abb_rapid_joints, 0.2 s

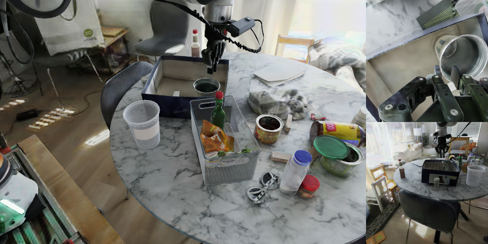R joints -18 44 9 -69 -7 107 -107, 709 -149 167, -11 0 -99, -98 -15 11, 24. Camera 133 -579 569, 51 53 -68, 69 -73 -6
MoveAbsJ [-17.7,44.4,9.4,-68.7,-7.5,107.4,-107.3], vmax, fine, tool0;
g_MoveTo 23.9;

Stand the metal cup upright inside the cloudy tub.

MoveAbsJ [-17.0,46.2,9.2,-65.0,-8.6,104.7,-108.8], vmax, fine, tool0;
g_MoveTo 24.1;
